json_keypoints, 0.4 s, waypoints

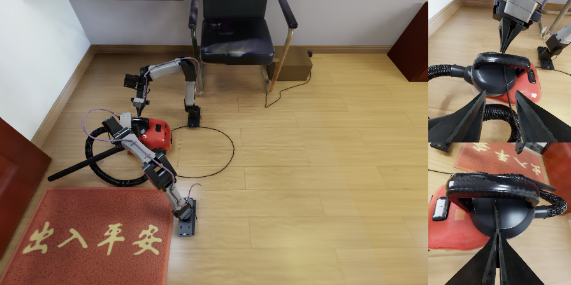R 294 -186 227, 18 70 -69, 96 4 29, 3. L 287 -36 274, 9 -78 -62, -99 -13 2, 46. Camera -146 661 1146, 0 -57 -82, -100 0 0
{"right": {"points": [272.6, -270.3, 309.7, 283.2, -186.6, 223.5, 305.5, -185.7, 230.3]}, "left": {"points": [276.8, 57.3, 348.0, 254.5, -40.4, 274.3, 319.6, -32.2, 272.9]}}

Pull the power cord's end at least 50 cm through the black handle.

{"right": {"points": [274.0, -361.4, 311.5, 304.4, -287.9, 221.2, 322.7, -288.2, 229.2]}, "left": {"points": [247.9, 150.3, 402.9, 219.9, 51.4, 331.4, 290.9, 57.7, 330.3]}}
